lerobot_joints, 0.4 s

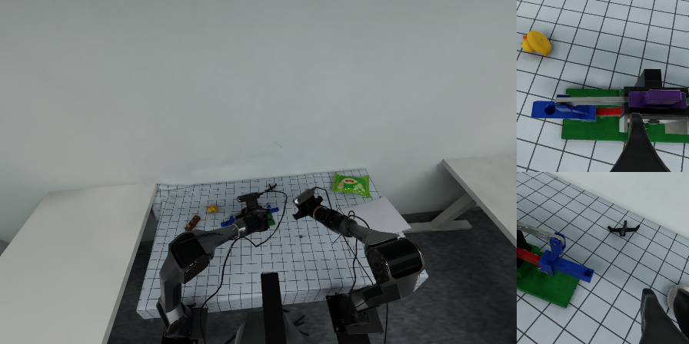R joints 14 90 -37 -43 -16 25, 378 -171 208, 73 34 -59, 50 -85 13, 17. L joints -52 111 -77 49 53 -93, 366 42 179, 63 15 -76, 20 -98 -2, 39. Camera -113 7 984, 66 -1 -75, -5 -100 -3
{"right_j1.pos": 13.8, "right_j2.pos": 89.9, "right_j3.pos": -37.2, "right_j4.pos": -43.0, "right_j5.pos": -15.6, "right_j6.pos": 25.3, "right_grip.pos": 17, "left_j1.pos": -52.0, "left_j2.pos": 111.1, "left_j3.pos": -76.7, "left_j4.pos": 49.1, "left_j5.pos": 52.8, "left_j6.pos": -93.3, "left_grip.pos": 39}

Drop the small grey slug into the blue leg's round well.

{"right_j1.pos": 14.3, "right_j2.pos": 98.3, "right_j3.pos": -45.8, "right_j4.pos": -33.4, "right_j5.pos": 1.7, "right_j6.pos": 25.0, "right_grip.pos": 22, "left_j1.pos": -50.9, "left_j2.pos": 101.6, "left_j3.pos": -74.9, "left_j4.pos": 39.7, "left_j5.pos": 55.2, "left_j6.pos": -75.8, "left_grip.pos": 39}
